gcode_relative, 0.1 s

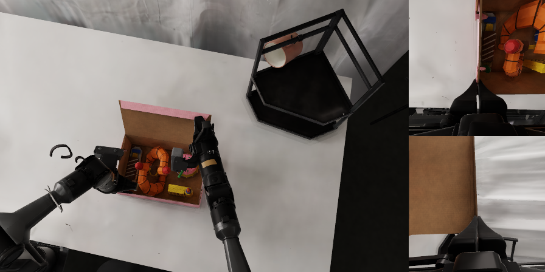R 440 -80 269, 87 41 -29, 31 1 95, 3. L 248 135 95, -1 -1 -100, 5 -100 1, 5. Camera 122 -165 1272, 27 6 -96, 21 -98 0

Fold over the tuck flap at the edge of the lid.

T1 G91 G1 X-2.6 Y-0.5 Z-1.1 A0.0 B-3.8 C0.0 S0.3
T2 G91 G1 X0.0 Y0.0 Z0.0 A0.0 B0.0 C0.0 S0.0
